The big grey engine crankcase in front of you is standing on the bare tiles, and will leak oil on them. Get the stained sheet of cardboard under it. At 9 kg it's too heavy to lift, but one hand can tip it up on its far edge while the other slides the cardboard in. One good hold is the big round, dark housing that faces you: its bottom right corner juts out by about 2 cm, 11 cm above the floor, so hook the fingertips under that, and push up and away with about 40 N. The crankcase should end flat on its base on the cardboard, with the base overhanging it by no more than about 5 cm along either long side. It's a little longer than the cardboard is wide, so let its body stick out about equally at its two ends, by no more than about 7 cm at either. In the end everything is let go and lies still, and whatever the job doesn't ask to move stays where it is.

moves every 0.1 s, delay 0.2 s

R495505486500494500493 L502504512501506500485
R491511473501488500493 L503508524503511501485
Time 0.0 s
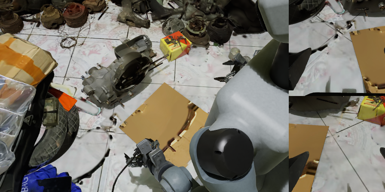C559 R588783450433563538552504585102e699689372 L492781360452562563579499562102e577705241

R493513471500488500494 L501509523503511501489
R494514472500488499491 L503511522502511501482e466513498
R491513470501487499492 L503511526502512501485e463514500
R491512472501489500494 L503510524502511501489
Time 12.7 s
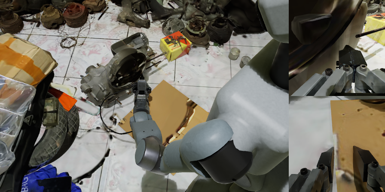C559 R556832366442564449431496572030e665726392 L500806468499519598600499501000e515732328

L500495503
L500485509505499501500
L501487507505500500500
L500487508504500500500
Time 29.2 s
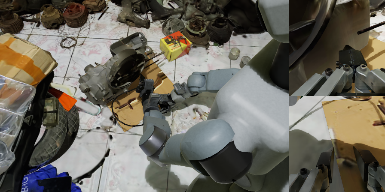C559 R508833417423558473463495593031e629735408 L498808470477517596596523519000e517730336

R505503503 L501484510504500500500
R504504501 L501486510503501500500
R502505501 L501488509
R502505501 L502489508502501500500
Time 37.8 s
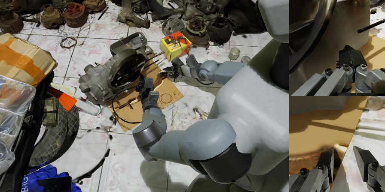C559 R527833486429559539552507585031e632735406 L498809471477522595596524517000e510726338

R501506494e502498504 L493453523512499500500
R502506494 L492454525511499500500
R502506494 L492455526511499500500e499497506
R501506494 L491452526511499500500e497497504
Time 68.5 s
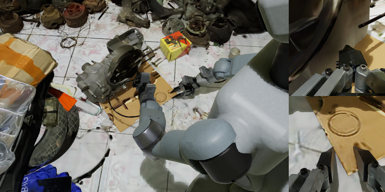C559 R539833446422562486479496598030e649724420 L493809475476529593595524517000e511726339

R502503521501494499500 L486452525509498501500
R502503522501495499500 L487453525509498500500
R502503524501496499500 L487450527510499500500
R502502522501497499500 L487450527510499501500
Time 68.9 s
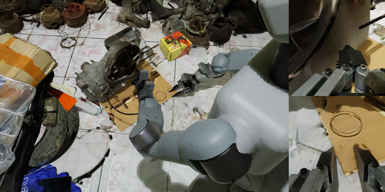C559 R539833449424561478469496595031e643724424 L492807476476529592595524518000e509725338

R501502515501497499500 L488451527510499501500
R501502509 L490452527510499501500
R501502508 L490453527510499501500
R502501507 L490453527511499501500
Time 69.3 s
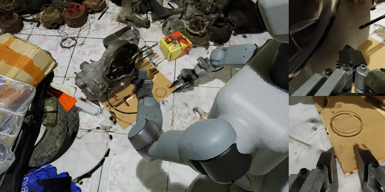C559 R540833455426562474464496593031e636724427 L490806477475530592595524518000e508725338

R502501506 L490453527511499501500
R503500505 L492455524511499501500
R503500504 L493457522511499501500
R502501502 L494460521510499501500
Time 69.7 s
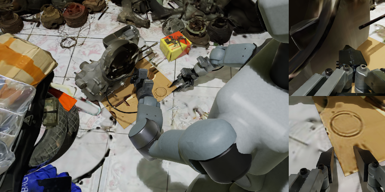C559 R540833455426562474464496593031e635723428 L490806478475530592595524518000e508725339

R499502499 L495464521510499500500
R499501498 L496467521510499500500
R500501498 L497469518509499500500
R501500497 L498473513507500500500
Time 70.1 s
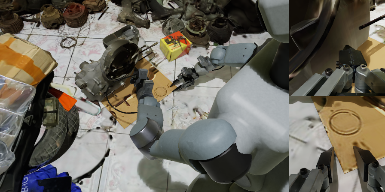C559 R541833456426562475465495594031e636723428 L490806478475528593595524519000e510725339

R502500497 L499476512506500500500
R502500497 L500480511505500500500
R500501498 L500482512504500500500
R498502498 L499480514505500500500
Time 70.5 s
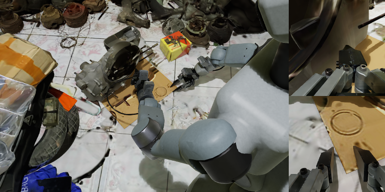C559 R541833456426562475465495594031e637723427 L491808477475529592595524518000e511726340

R497502497 L498480515505500500500
R497503497 L499481511504500500500
R498504497 L500483509503500500500
R499504497 L500485509503501500500
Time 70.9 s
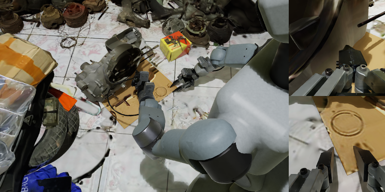C559 R540833455426562475465495594031e637723427 L492810477475531592596524518000e511726340

R501503498 L500488510
R502502498 L500491510502501500500
R503502498 L500491508
R502502498 L500490506
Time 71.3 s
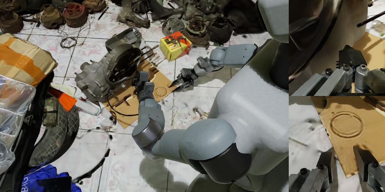C559 R539833455425562475465495594030e636724427 L492810477476531592596524517000e511726340

R501503497 L500490506
R500504497 L500490508
R500504497 L499491509
R500500500500500500500 L500500500500500500500
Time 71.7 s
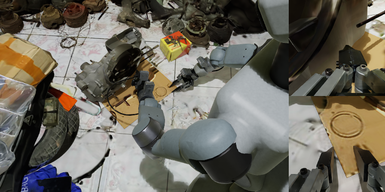C559 R539833455425562475465495594030e636724427 L492810477476531592596524517000e511726340

L500500500
hold
hold
hold
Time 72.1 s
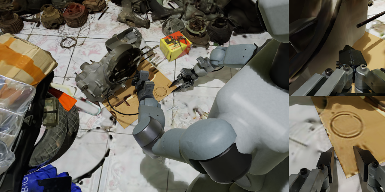C559 R539833455425562475465495594030e637723427 L492810477476532592596524517000e512726341

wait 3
R501493499 L501502496
R502485497 L503505491
R506478499499504502509 L506502477500500500514
R510474500498508503509 L509500466499500499507
R512480500498508502507 L511499469500501498505
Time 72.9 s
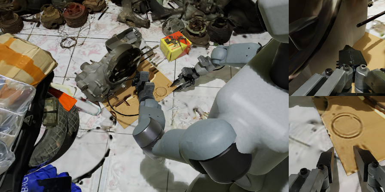C559 R541829455425562477467496594031e642722427 L492810475476530592596524517001e511726338

R511479500499508503513 L516492473501502496509
R511476500498509504511 L514489469500502494511
R513480499498508503508 L509493471499501494509
R512480500498508502513 L510490473500501492519
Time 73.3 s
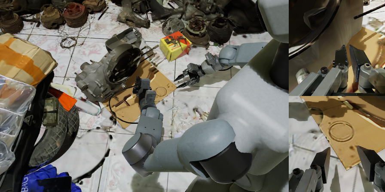C559 R546821457421559485480497598044e655718424 L494808463477531592596521517010e502727325

R511478500498508503511 L511487473501501491517
R512480501499507503508 L506489472500501492513
R506488498499504501500 L508494484500501495500
R504491498499504501511 L507494488500501495518
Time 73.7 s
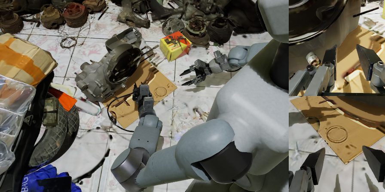C559 R551813458417556494492499600058e666713421 L495804452480533592598511517031e495725311

R504489501499504502511 L506495486500501495517
R506490500499504501508 L502496484500501496512
R504491501500503501500 L504497488500501496500
R503492500500502501500 L504498490500500497500
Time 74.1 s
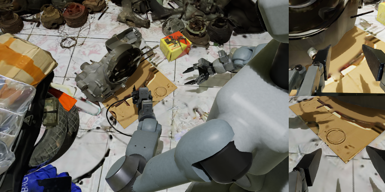C559 R554809458416555498498500600068e671710420 L496801446483534593599505516048e492723305

R503494500500502501500 L504498491500500497500
R502494501499502501500 L504499491
R502495500499502501500 L502498491499501498500
R503494501500502501500 L503498491499501497500
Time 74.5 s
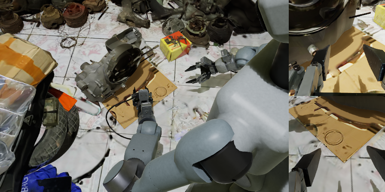C559 R555807458416554501502501600069e674708419 L497800443485534593599501516049e491722301

R502496500 L502500493
R500498500 L503501497
R499498500 L503503498
L502503497
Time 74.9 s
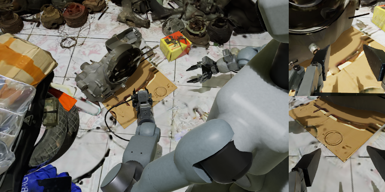C559 R556805458416554502504501600069e675707418 L497798441486534593599499515049e490721298

L502503497
L502503498
L502503498
L502503498
L502503498
L502503498
L501502498
L501501498
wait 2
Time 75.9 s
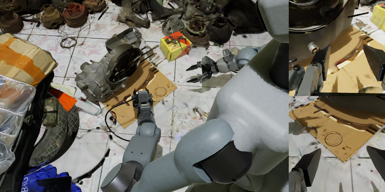C559 R556805458415553503504501600069e676707418 L498799441486535593599498515049e490721298

hold
hold
hold
hold
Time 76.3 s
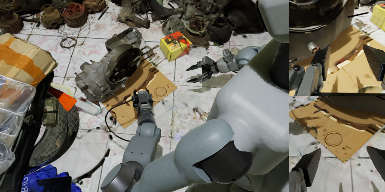C559 R556805458415553503504501600069e676707418 L498799441487535593599498515049e490721298

hold
hold
hold
hold
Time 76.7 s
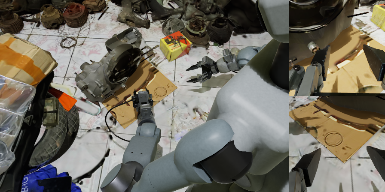C559 R556805458415553503504501600069e676707418 L498799441487535593599498515049e490721298

hold
hold
hold
hold
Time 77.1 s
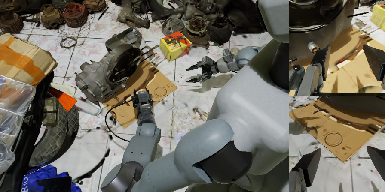C559 R556805458415553503504501600069e676707418 L498799441487535593599498515049e490721298

done
